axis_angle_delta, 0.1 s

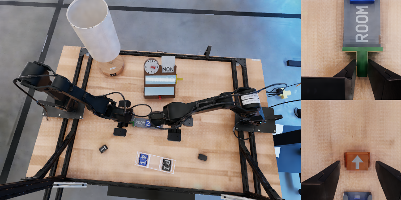R -58 -87 35, 0 -14 -99, -100 3 0, 45. L -52 150 15, -1 -41 -91, -100 3 -1, 14. Camera -241 29 905, 34 2 -94, 7 -100 0

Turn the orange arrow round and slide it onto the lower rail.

right position: 0.0 0.1 -1.4; rotation: 0.10 -0.82 -0.56 0.5; gripper: 4.6
left position: 0.0 0.0 0.0; gripper: 0.0
